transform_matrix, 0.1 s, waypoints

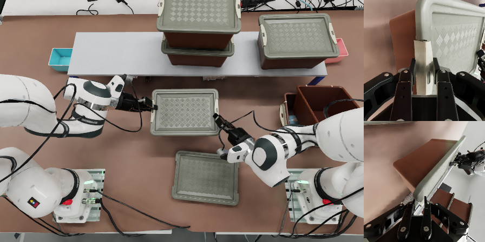R 272 -101 159, 78 49 -40, 1 62 79, 26. L 318 178 156, 4 -74 -67, -1 -67 74, 27. Camera -43 32 1036, 32 2 -95, 0 -100 -3
right matrix: -0.629 0.013 0.778 0.272 0.617 0.618 0.488 -0.101 -0.474 0.786 -0.396 0.159; gripper: 0.026
left matrix: 0.999 -0.013 0.044 0.318 0.024 -0.674 -0.739 0.178 0.039 0.739 -0.673 0.156; gripper: 0.027

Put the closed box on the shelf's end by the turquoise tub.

right matrix: -0.633 0.013 0.774 0.271 0.615 0.616 0.492 -0.052 -0.470 0.788 -0.398 0.209; gripper: 0.000
left matrix: 0.999 -0.010 0.038 0.316 0.021 -0.670 -0.742 0.228 0.032 0.743 -0.669 0.205; gripper: 0.000
